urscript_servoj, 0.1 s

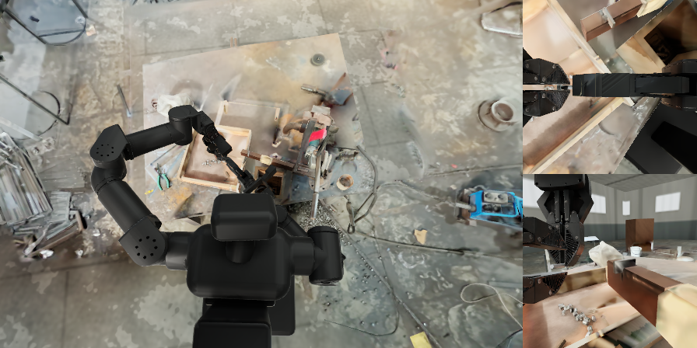R joints 6 -19 43 -117 -96 -3 -20, 389 114 171, 68 68 -26, -18 -18 -97, 32. L joints -96 46 -111 -99 13 2 -68, 415 144 169, -18 -19 -97, -71 71 0, 9. Camera 1 -44 1254, 30 1 -95, 6 -100 1
servoj([0.0980, -0.3249, 0.7467, -2.0339, -1.6819, -0.0445, -0.3508]) # right
rq_move(178) # right
servoj([-1.6674, 0.8025, -1.9390, -1.7234, 0.2188, 0.0304, -1.1919]) # left
rq_move(233) # left

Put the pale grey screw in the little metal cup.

servoj([0.0970, -0.3245, 0.7460, -2.0360, -1.6881, -0.0446, -0.3570]) # right
rq_move(255) # right
servoj([-1.6674, 0.8026, -1.9390, -1.7241, 0.2188, 0.0313, -1.1915]) # left
rq_move(255) # left
